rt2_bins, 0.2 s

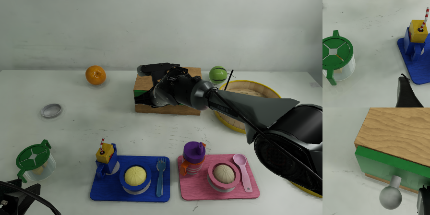R 526 30 86, 65 19 -73, 27 -96 -1, 0. L 186 249 172, 80 -20 -57, -25 -97 0, 32. Camera 12 19 520, 74 -1 -67, -1 -100 1

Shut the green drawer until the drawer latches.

0 120 128 134 128 128 128 255 128 128 128 128 128 128 172
